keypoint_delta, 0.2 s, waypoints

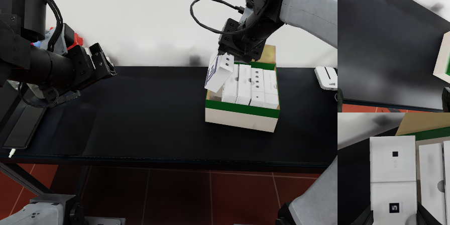R 143 368 488, -21 84 51, 91 36 -22, 36. L -176 328 352, 25 78 58, 89 -42 18, 98. Camera 555, -3 78 62, 100 3 0

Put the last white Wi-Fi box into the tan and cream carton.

R501497503532507501466482517 L501497500508498495501505497
